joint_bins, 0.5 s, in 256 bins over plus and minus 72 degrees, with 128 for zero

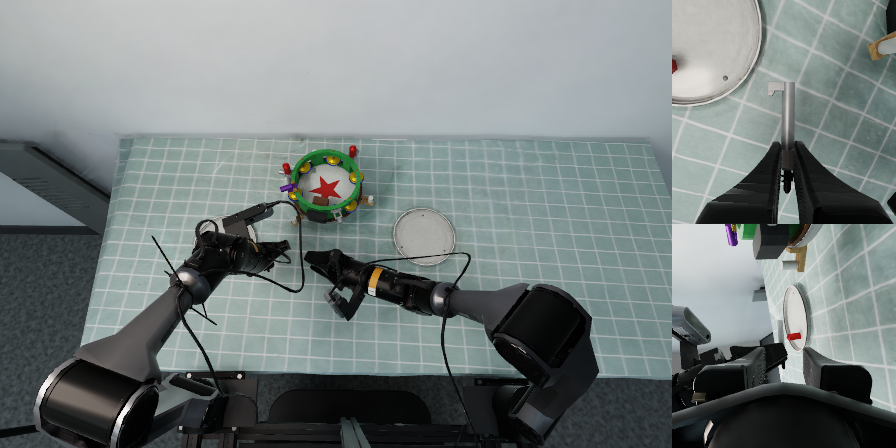R joints 46 113 -43 -27 -51 -76, 264 100 104, 36 88 -30, -17 -26 -95, 33. L joints -18 83 -43 -7 38 -34, 269 206 85, 23 -10 -97, 34 -92 18, 8. Camera 36 50 851, 39 1 -92, 2 -100 0

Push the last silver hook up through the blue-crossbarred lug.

128 128 128 128 128 128 87 125 124 130 110 130 163 0
